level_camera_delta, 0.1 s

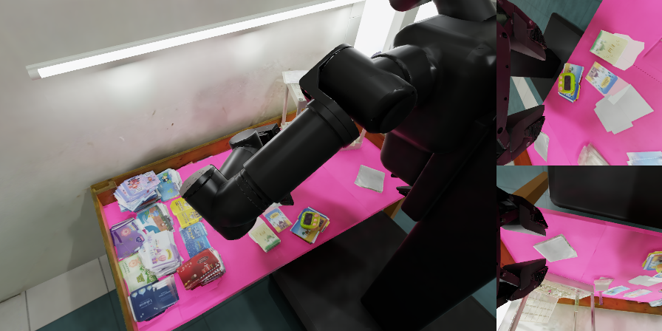R 534 850 709, -53 67 52, -47 -75 47, 44. L 156 774 592, 47 87 -17, 34 0 94, 82. Camera 919, 0 73 68, 100 0 0

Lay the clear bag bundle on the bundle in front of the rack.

R500498502500500500501 L500500500500500500500
